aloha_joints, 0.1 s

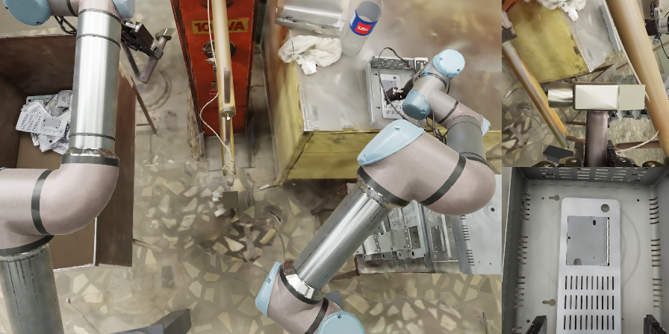R joints 44 -38 73 -133 -88 146, 657 -716 64, 12 -7 -99, -19 -98 4, 87. L joints 80 -36 25 -60 -133 -143, 742 78 376, -36 -63 -69, -47 -52 71, 22. Camera 179 -32 1147, 28 -10 -95, -17 -98 5
[1.404, -0.624, 0.444, -1.051, -2.324, -2.495, 0.25, 0.771, -0.660, 1.270, -2.322, -1.530, 2.552, 1.00]

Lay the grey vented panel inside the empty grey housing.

[1.242, -0.705, 0.474, -1.249, -2.164, -2.484, 0.00, 0.772, -0.660, 1.270, -2.322, -1.530, 2.553, 1.00]
